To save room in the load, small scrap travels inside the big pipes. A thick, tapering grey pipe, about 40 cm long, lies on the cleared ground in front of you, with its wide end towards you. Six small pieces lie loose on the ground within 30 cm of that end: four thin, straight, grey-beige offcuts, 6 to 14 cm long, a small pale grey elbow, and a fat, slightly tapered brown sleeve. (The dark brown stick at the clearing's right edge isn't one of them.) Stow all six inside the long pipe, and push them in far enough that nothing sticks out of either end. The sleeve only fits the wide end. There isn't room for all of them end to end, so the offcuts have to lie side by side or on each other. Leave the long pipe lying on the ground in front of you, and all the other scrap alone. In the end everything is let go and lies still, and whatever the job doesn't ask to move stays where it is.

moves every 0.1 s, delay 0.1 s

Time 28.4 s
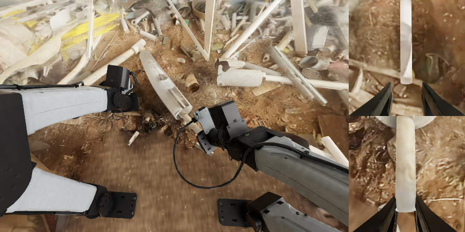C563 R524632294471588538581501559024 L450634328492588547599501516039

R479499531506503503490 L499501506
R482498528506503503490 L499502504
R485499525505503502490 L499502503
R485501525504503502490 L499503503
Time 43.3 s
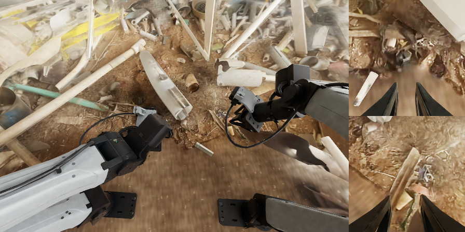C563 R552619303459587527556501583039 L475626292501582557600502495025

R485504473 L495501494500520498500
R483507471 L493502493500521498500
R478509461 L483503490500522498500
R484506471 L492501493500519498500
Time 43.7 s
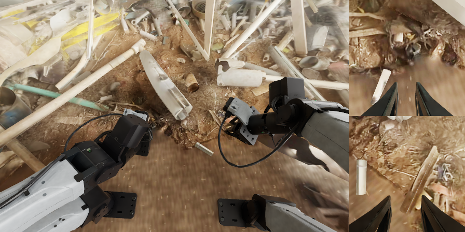C563 R546620294459587528556500583039 L468626290509582556598502482025

R486509474 L494503490499521499500
R487513474 L494505489498522499500
R485516470 L489507487498520499500
R488512475 L493503489500520499500
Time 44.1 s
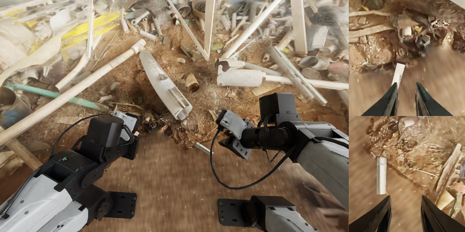C563 R540623285459587527555500583039 L460627288515582555596502471025

R493509484 L502502491500519498500
R495510489 L504504492499518498500
R496512491 L504505493500516497500
R496513491 L502505494500513497500
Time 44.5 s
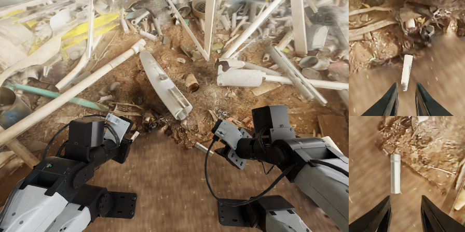C563 R537625279459587527556500583039 L456627286519583553592504461025

R497511492 L503504495501512496500
R497509494 L505502497501512496500
R497509495 L505501498502511496500
R497510494501501501500 L505501498502511496500
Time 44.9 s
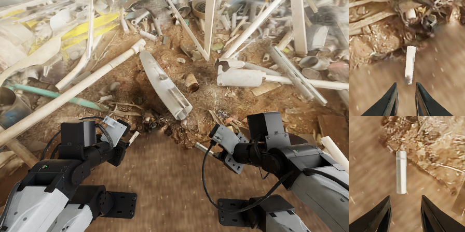C563 R536627276459587527556501583039 L453629285522583551590503456025

R497509495 L505502498501510496500
R498506497 L507501499501508496500
R498504499 L509500500501507496500
R500503499 L510498501502506495500
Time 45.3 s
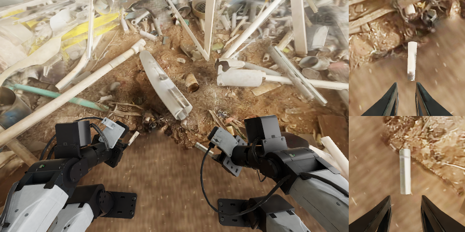C563 R535629275459587526557502582039 L452630284524584549588504452025

R500504499 L509498501502505495500
R500504498 L509498501501504495500
R500504498 L509499501501504495500
R500503498 L508499501501503496500
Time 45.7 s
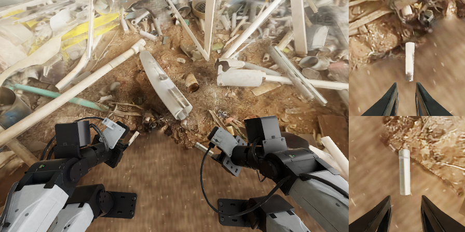C563 R535629275459587527557501582039 L452630284526583549586503450025

L505498502501502497500
L503498503
L501497503
L500498503
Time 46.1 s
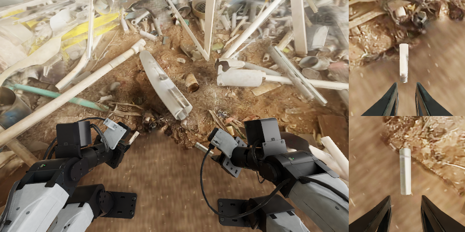C563 R535630275459587528557501582039 L454630283530583548585500448025

L499498503
L499499502
hold
hold
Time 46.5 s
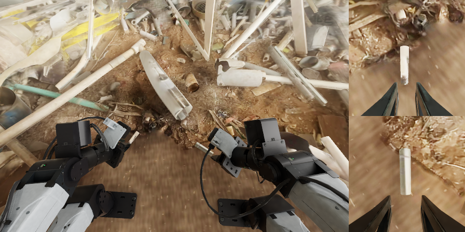C563 R535630275459587528557500582039 L454630284530582549585500448025

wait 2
R498505501
R496510502
R495512503
R497511505
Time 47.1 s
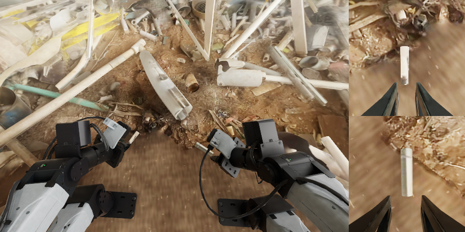C563 R534631275459587528557500582039 L454630284530582549585500448025

R498508506
R499508506
R498507505
R499509504
